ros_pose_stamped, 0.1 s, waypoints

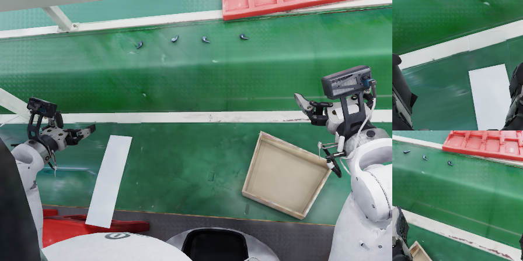R 457 -329 300, 93 29 -24, 31 -95 2, 120. L 434 340 166, 80 -18 -57, -26 -97 -5, 106. Camera 140 -201 856, 35 23 -91, 8 -97 -21
right_pose: {position: {x: 0.4573, y: -0.3291, z: 0.2996}, orientation: {x: -0.776, y: -0.130, z: -0.611, w: 0.088}}
right_gripper: {position: 0.1202}
left_pose: {position: {x: 0.4342, y: 0.3397, z: 0.1656}, orientation: {x: 0.878, y: -0.126, z: 0.459, w: 0.038}}
left_gripper: {position: 0.1056}

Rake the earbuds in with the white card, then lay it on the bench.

left_pose: {position: {x: 0.3795, y: 0.3184, z: 0.1337}, orientation: {x: 0.875, y: -0.139, z: 0.462, w: 0.021}}
left_gripper: {position: 0.0735}
